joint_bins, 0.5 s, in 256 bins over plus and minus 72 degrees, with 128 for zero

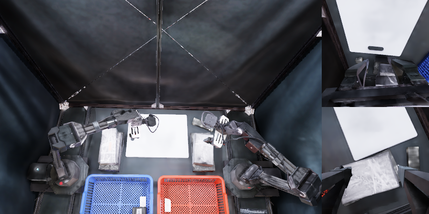R joints -47 -35 36 12 62 -27, 171 -251 238, 18 44 -88, 93 -38 0, 60. L joints 33 18 3 5 72 20, 233 137 102, 3 9 -100, -98 -17 -5, 59. Camera -211 -1 1255, 46 -2 -89, 1 -100 3

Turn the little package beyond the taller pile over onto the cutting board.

128 128 128 128 128 128 255 144 131 131 129 123 141 255
